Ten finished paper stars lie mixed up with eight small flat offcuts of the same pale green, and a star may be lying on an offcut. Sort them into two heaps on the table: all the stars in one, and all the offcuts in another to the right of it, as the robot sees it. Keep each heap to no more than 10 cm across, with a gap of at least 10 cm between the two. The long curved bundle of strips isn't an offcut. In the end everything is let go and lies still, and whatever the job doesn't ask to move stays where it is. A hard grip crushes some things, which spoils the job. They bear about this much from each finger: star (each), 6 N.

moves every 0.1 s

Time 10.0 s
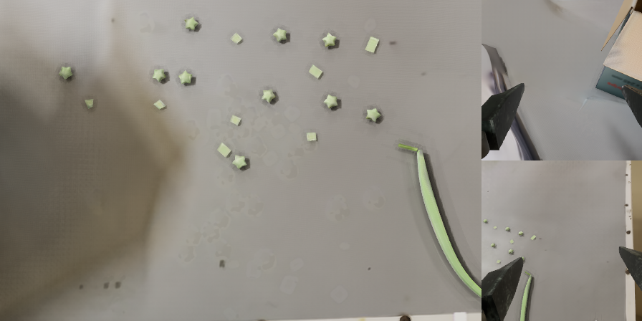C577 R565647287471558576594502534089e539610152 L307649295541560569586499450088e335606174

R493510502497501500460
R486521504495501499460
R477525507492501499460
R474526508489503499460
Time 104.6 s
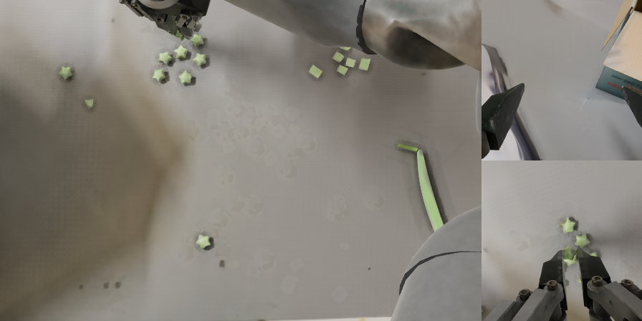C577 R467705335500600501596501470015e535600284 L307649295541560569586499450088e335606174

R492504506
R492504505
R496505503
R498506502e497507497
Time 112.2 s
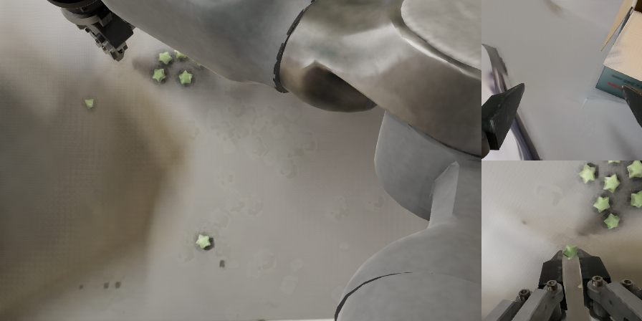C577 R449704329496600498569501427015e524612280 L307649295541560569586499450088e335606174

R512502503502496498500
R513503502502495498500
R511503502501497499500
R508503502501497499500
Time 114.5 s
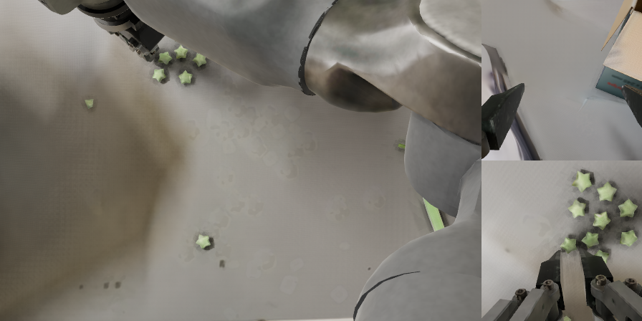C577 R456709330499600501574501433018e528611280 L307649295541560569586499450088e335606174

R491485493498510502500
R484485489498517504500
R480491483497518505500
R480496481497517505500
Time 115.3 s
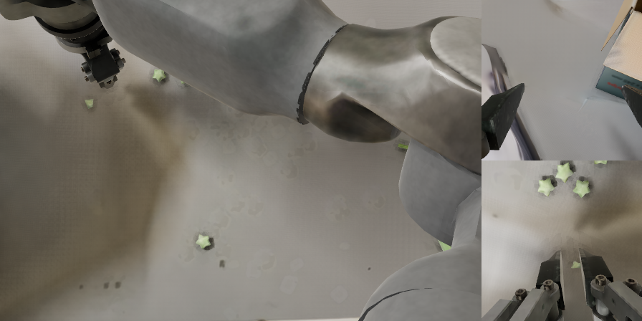C577 R446704322491600497545502411018e528615276 L307649295541560569586499450088e335606174

R491500492499506502500e497511491
R490500491498507503500
R492500493499505502500
R493500495499505501500
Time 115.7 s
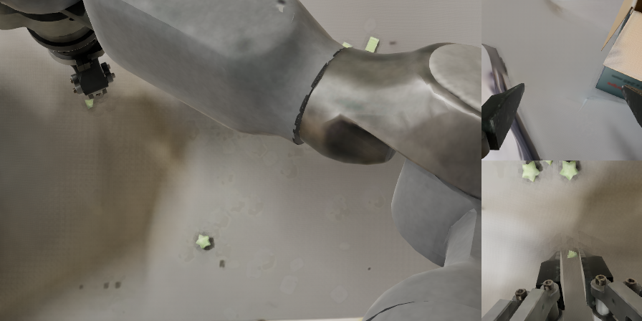C577 R444705319489599497539501408018e527618273 L307649295541560569586499450088e335606174

R493500495499505501500
R494500496499504502500
R496500497
R497500498500502501500e497507494
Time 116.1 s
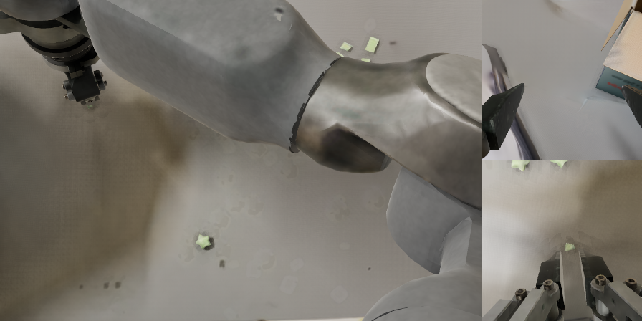C577 R442705318487599497534501406018e526620272 L307649295541560569586499450088e335606174

R496501497500503500500e496508493
R495501494
R497500496
R499500499
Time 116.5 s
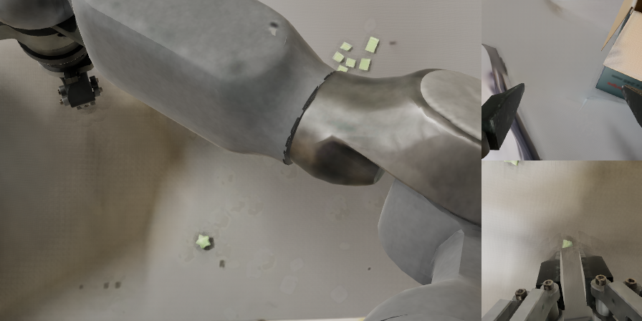C577 R441706316487599497532501405018e525622270 L307649295541560569586499450088e335606174

hold
hold
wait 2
R499502500
R499505500
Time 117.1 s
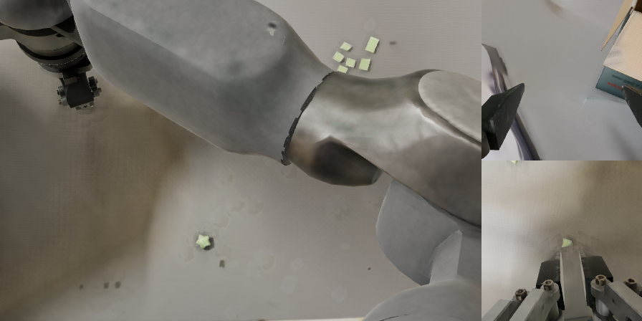C577 R440706316487599497532501405018e525622270 L307649295541560569586499450088e335606174

R498506500
R499505500
R499505500
R500505500
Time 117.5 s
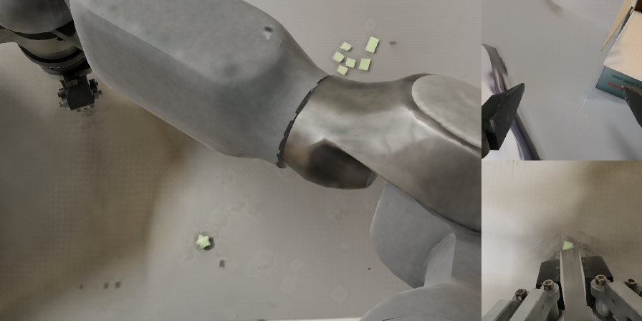C577 R440708316487599497531501405018e524623270 L307649295541560569586499450088e335606174

R500506500
R500505500
R500503500
R499502500
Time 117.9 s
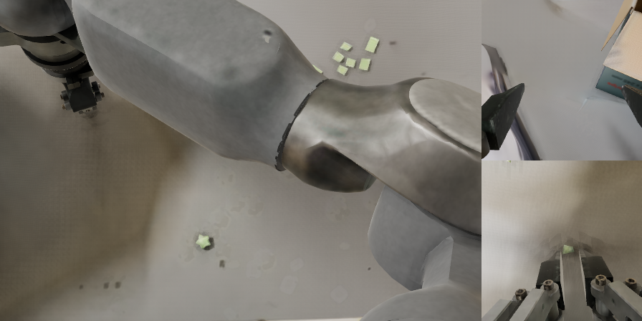C577 R440710316487599496531501405018e524623269 L307649295541560569586499450088e335606174

R499503500
R499503500
R500503500
R500503500
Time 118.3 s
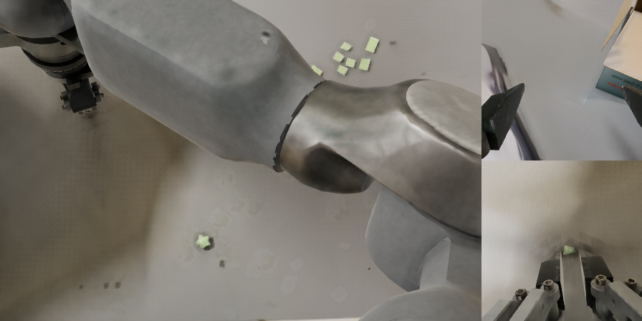C577 R440710316487599497531501405018e523624269 L307649295541560569586499450088e335606174

R500504500
R500500500
R500500500
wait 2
R501502500
R502504500
R502504500500500500490
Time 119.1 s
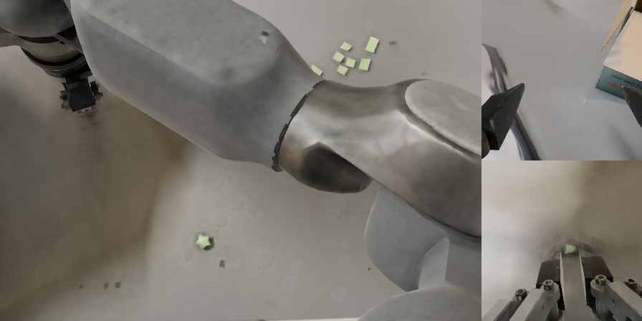C577 R439710317486599497532501405016e523624269 L307649295541560569586499450088e335606174

R502503500500500500490
R502503499499500500494
R501502499
R502502499
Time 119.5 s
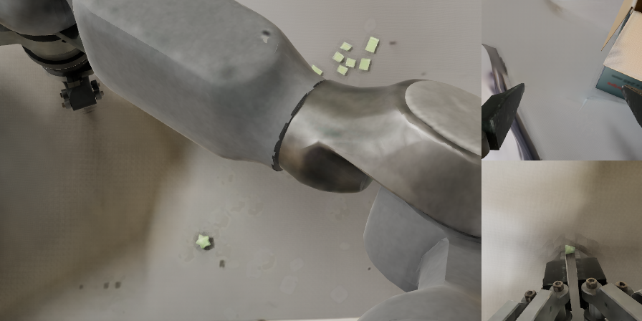C577 R439711317486599496532501405010e523624269 L307649295541560569586499450088e335606174

R502502499
R502498499
R502494499
R501486499
R501480502
R501486503
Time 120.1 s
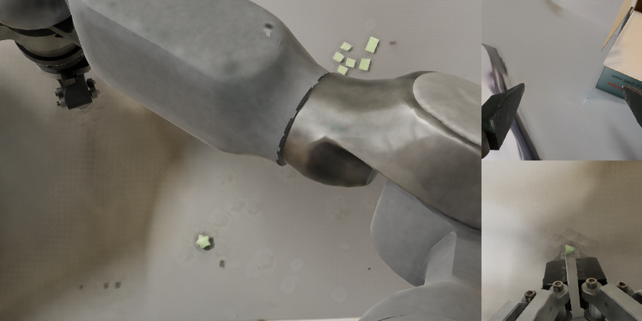C577 R440706316486599496532500405010e524622270 L307649295541560569586499450088e335606174

R501494502
R501499501
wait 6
R510498502501498500500
R520497504501496499500
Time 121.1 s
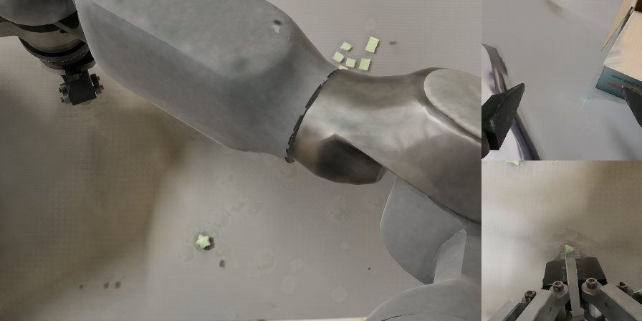C577 R442705317487599496534501406010e527621270 L307649295541560569586499450088e335606174

R530496506501494498500
R534495507501493498500
R530497505501494499500
R530498505501494499500
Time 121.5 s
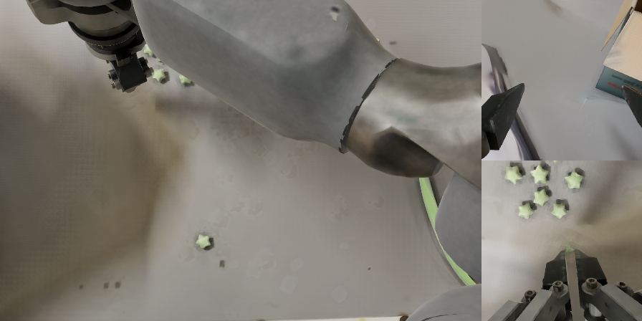C577 R454704320489599496542501409010e535618270 L307649295541560569586499450088e335606174

R533498506501493498500
R537497508502493498500
R524498505501495499500
R524499504501495499500
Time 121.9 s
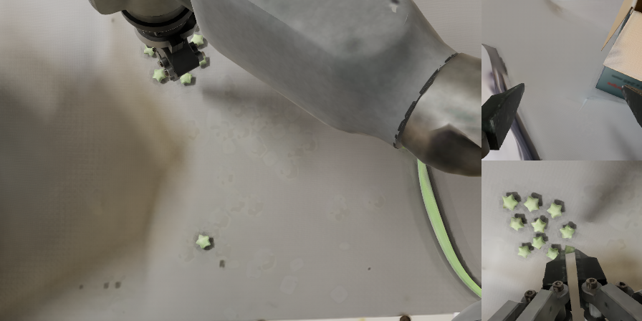C577 R466703322491600497551502414010e542614268 L307649295541560569586499450088e335606174

R530500505501493499500
R538500507502493498500
R525500505501495498500
R524500505501495498500
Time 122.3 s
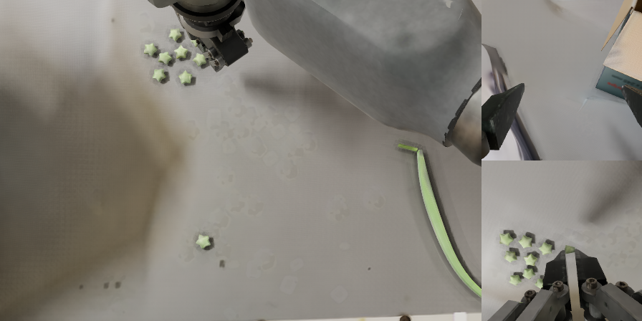C577 R478703324493600498558502419010e549611267 L307649295541560569586499450088e335606174

R530501506501493499500
R539502508502493498500
R527501505501496498500
R525502505501495499500
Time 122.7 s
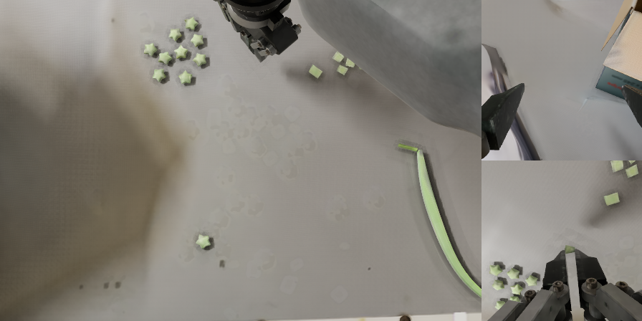C577 R490703327495600499566502425010e554608265 L307649295541560569586499450088e335606174

R530503506501493499500
R530503505501495498500
R528504506501495498500
R528505506501494498500
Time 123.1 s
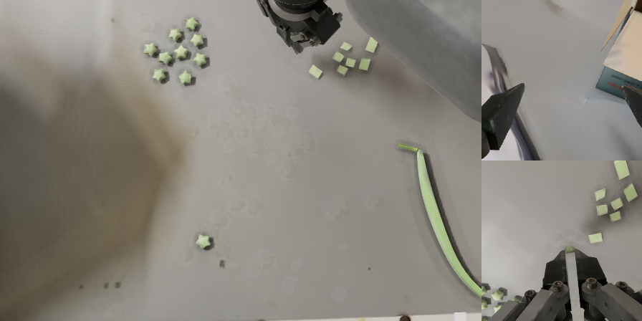C577 R499704329497600499572502430010e558606263 L307649295541560569586499450088e335606174

R530505505501495498500
R525505504501495499500
R514504503501497499500
R512504502501498499500
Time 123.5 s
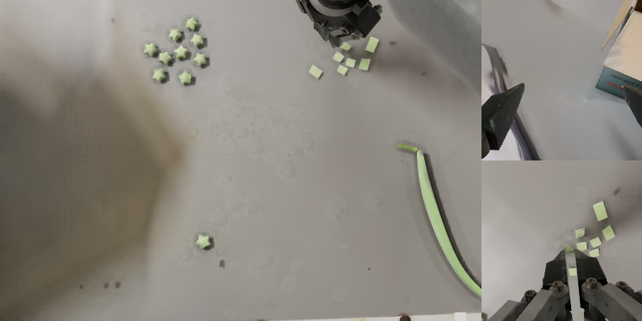C577 R509706331499600501576502435010e561603261 L307649295541560569586499450088e335606174

R511504502501497500500
R511504501
R509504501500499499500
R507505501500498499500
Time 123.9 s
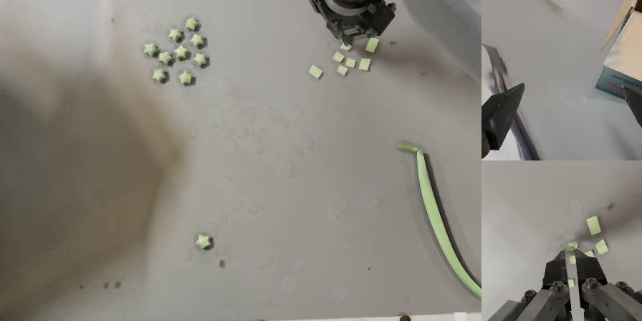C577 R513707332499600501578501437010e562603261 L307649295541560569586499450088e335606174

R506504501
R505504501
R505504501
R505504501
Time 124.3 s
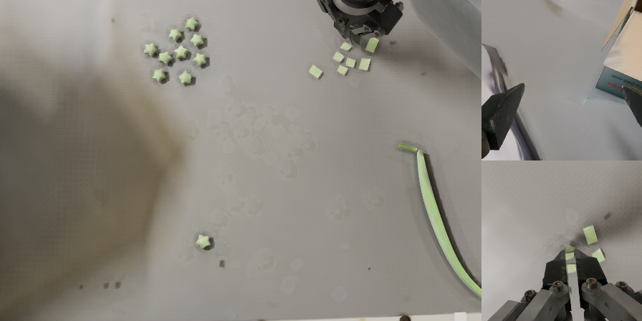C577 R514708332500600502578501438010e562603261 L307649295541560569586499450088e335606174

R505505500500499500507
R504505500500499500507
R503503499500500500505
R501502499
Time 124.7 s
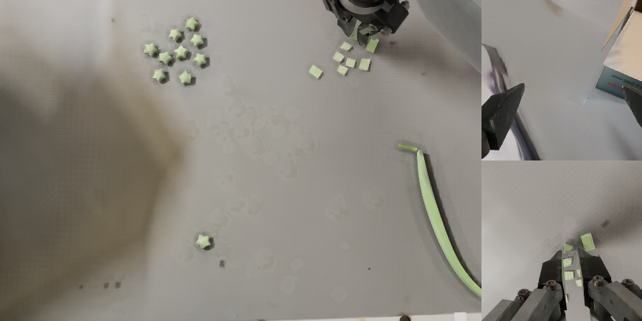C577 R516709333500600502579502438016e562603261 L307649295541560569586499450088e335606174

R500502498
R499502498
R499502499
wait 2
R499497499
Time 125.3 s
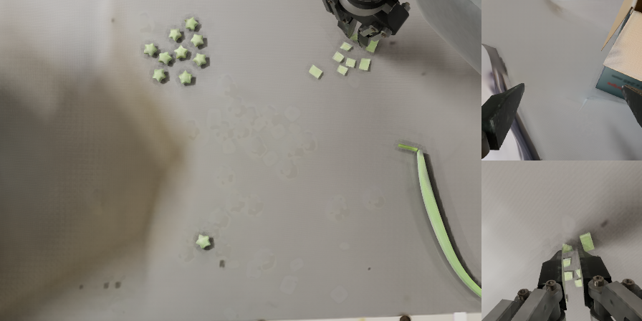C577 R516709333499600502579502438016e562603260 L307649295541560569586499450088e335606174

R499493498
R492490490500499500509
R486487483500498500509
R478489476500497500506
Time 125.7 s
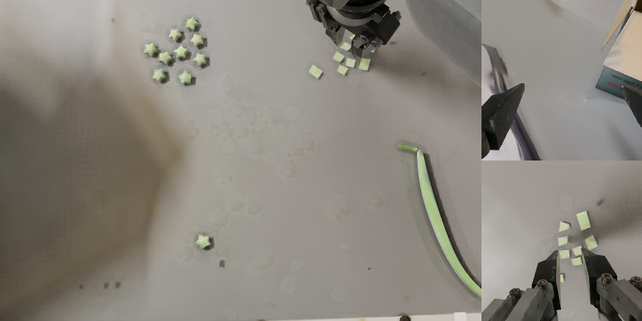C577 R512706328500600502580501440023e564602259 L307649295541560569586499450088e335606174

R477493472500497500500
R477495471499496501500
R478496470499496500500
R477497471500497500500
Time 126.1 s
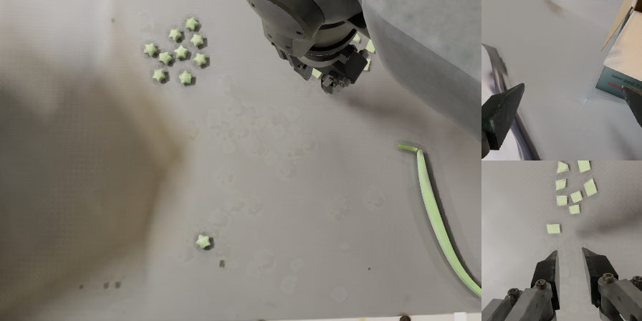C577 R505704318500600502582501443024e566602256 L307649295541560569586499450088e335606174

R475498469500496500500
R484498478
R483499478499498500500
R481499475500498500500
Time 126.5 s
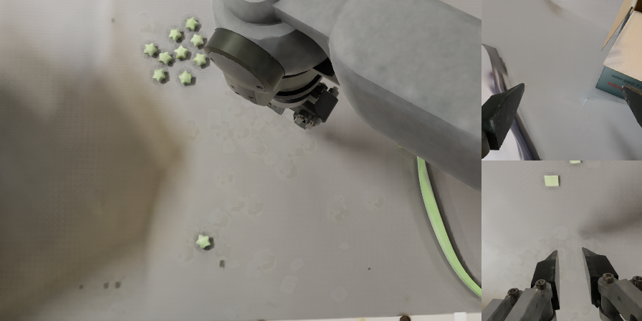C577 R498703309500600502584501445024e566603254 L307649295541560569586499450088e335606174

R476499470499496501500e499499502
R482500478499497501500e499496506
R483499481500497500500
R479499477500497500500
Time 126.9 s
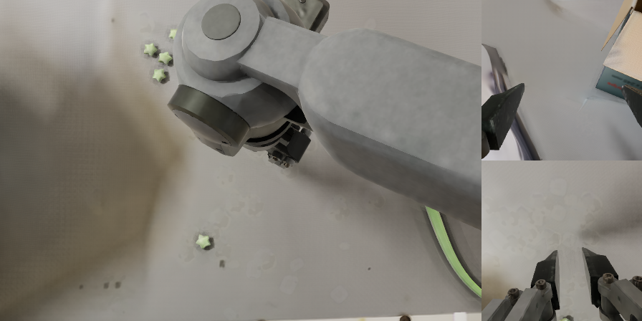C577 R489703298500600502586501448024e566603255 L307649295541560569586499450088e335606174

R478499477500497500500
R480501476500497500500
R479501474499497500500e494502507
R479502474499497501500e494500509
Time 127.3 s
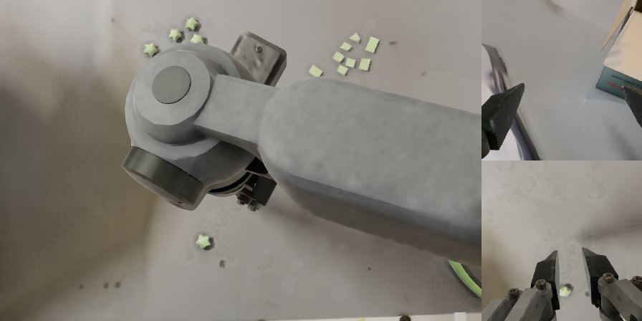C577 R482704287500600501587501451024e563606256 L307649295541560569586499450088e335606174

R483501480500497500500
R490500490
R490500491500498500500
R491501490e496497508
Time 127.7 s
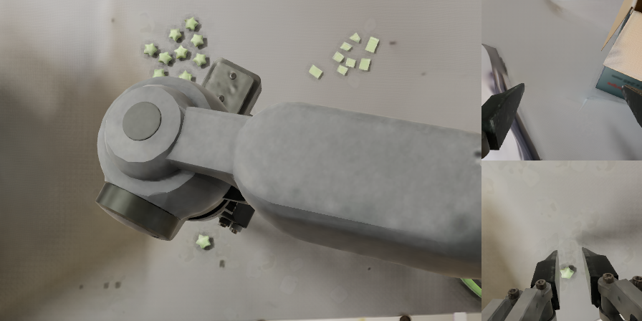C577 R478704284500600502588501453024e562606258 L307649295541560569586499450088e335606174

R492501490e497494510
R494500494
R494500496500499500500
R493500495
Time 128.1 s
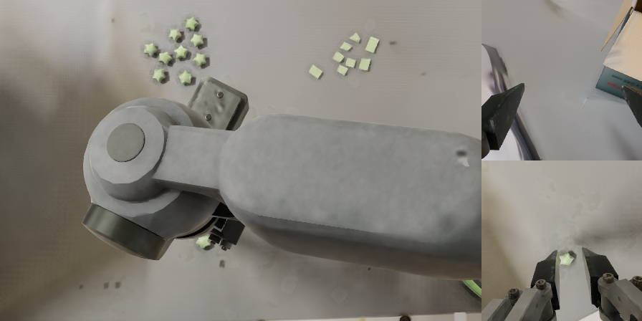C577 R475705280500600501589501454024e560605260 L307649295541560569586499450088e335606174

R495500495e497494509
R496501495500499500500e498493510
R496500497
R495500497
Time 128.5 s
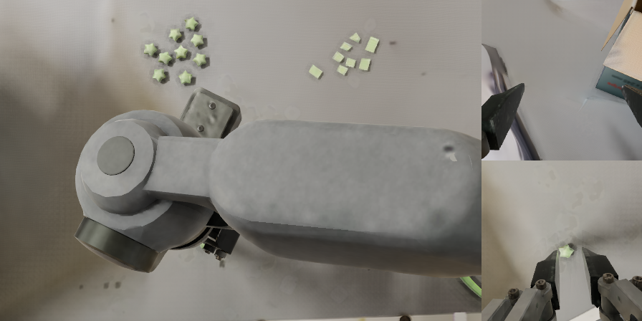C577 R474705277500600501589501455024e559604263 L307649295541560569586499450088e335606174

R495501497
R497501498e498495507
R498500499e499495506
R500499502
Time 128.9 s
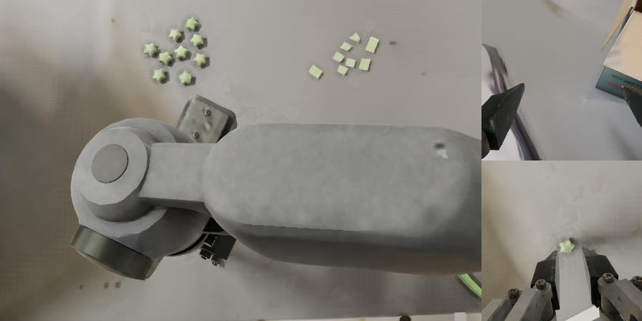C577 R473706276500600501589501455024e558604264 L307649295541560569586499450088e335606174

R499499502
hold
R499499501
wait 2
R499503500
R499507499
R500510499
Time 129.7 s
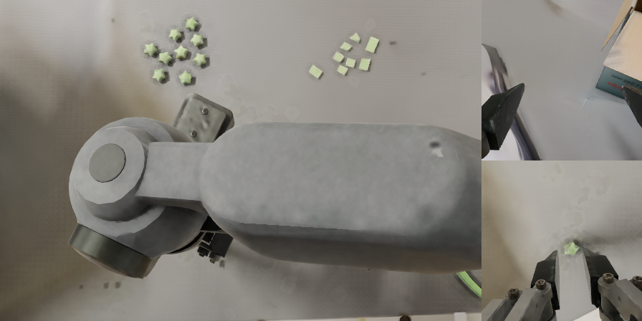C577 R472706277499600502589501455024e558604264 L307649295541560569586499450088e335606174

R501512497
R501509498e498498504
R500506498e498496506
R501503500500499500495
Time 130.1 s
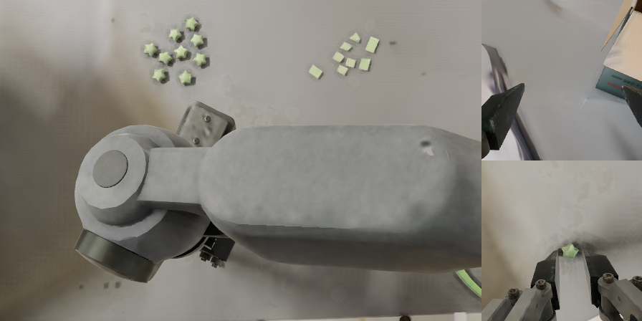C577 R472710276499600501589501455024e557604265 L307649295541560569586499450088e335606174

R501501500500499500495
R501501500500500500495
R501501500500500500495
R501501499500500500495
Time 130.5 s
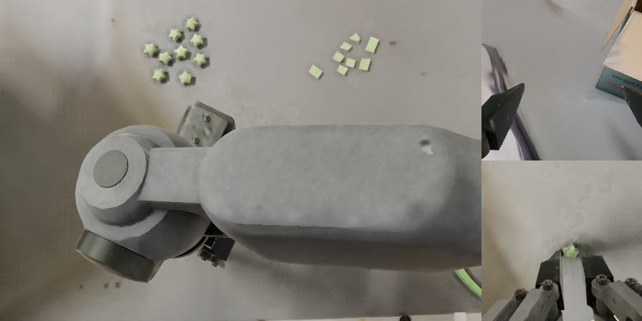C577 R472710276499600501590501456018e557604266 L307649295541560569586499450088e335606174

R500500499500500500495
hold
hold
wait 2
R501497500
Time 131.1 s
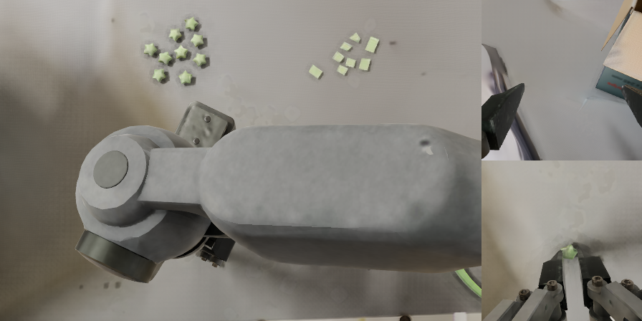C577 R472710276499600501590501456015e557604266 L307649295541560569586499450088e335606174

R500493500
R500486501
R500481501
R500487502
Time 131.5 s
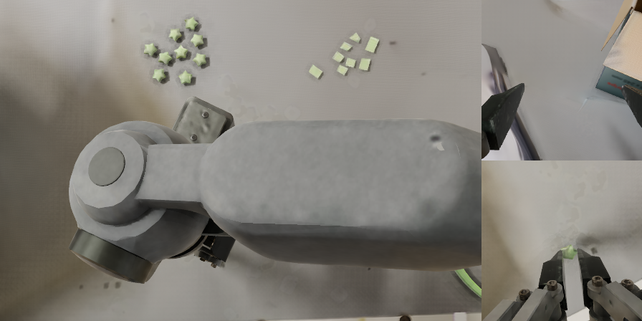C577 R473705276499600501590501456015e558602266 L307649295541560569586499450088e335606174

R499495502e500495504
Re499496504
hold
hold
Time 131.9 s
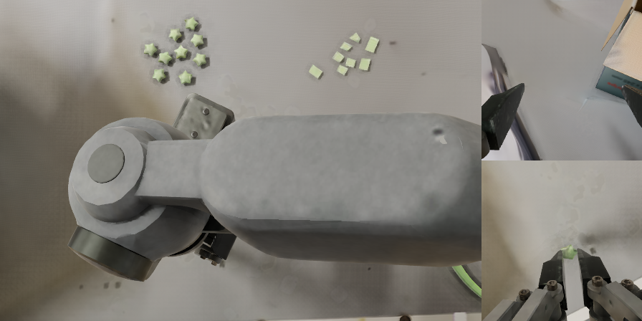C577 R473705276500600501590501456015e558601267 L307649295541560569586499450088e335606174

hold
R497500510
R495499520
R494498532
R493498537501499500500
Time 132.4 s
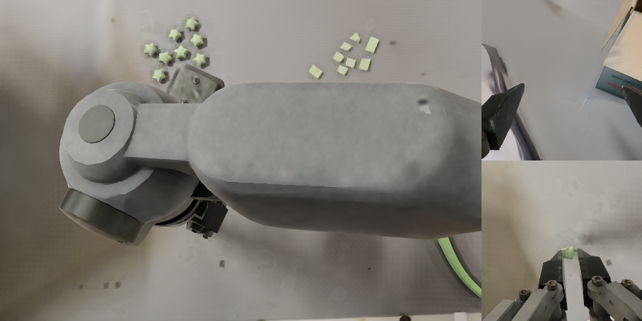C577 R470704284499600501590501456015e555601270 L307649295541560569586499450088e335606174

R495498533
R495499532
R494500535
R493499539500499500500
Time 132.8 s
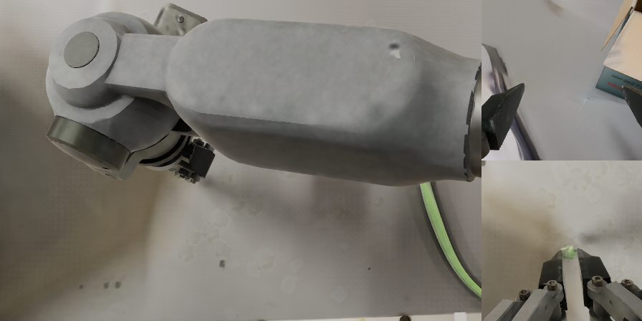C577 R468704295499600501590501457015e551600274 L307649295541560569586499450088e335606174

R496499528
R496499528
R494500532
R493500539501499499500e482506508
